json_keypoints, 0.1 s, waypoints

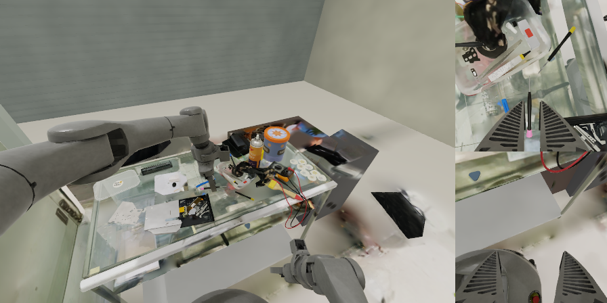R 331 -226 -191, 33 0 -95, 0 -100 0, 119. L 590 83 21, 2 -14 -99, -99 -17 1, 28. Base. Camera 52 24 655, 78 0 -63, 0 -100 1
{"right": {"points": [292.2, -225.7, -77.5, 331.2, -156.0, -190.9, 331.3, -295.2, -191.1]}, "left": {"points": [587.7, 99.5, 139.4, 566.0, 79.1, 20.7, 613.4, 87.0, 20.4]}, "base": [0.0, 0.0, 0.000]}

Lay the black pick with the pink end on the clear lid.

{"right": {"points": [291.2, -225.0, -78.2, 331.3, -156.0, -191.6, 331.6, -295.2, -190.8]}, "left": {"points": [590.3, 101.0, 137.2, 569.7, 80.9, 18.3, 617.0, 88.6, 18.5]}, "base": [0.0, 0.0, 0.001]}
